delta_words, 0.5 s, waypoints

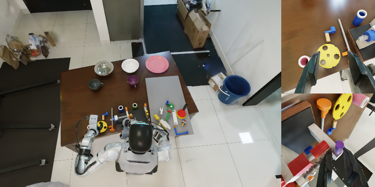R -157 1112 423, -70 63 33, -70 -70 -15, 20. L -288 1086 406, 10 62 78, 99 -1 -12, 49. Camera 1235, 0 86 51, 100 0 0

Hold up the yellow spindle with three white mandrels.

R left 1 near 4 tipnear 1 ccw 1 close 1 L right 0 tipaway 0 open 1
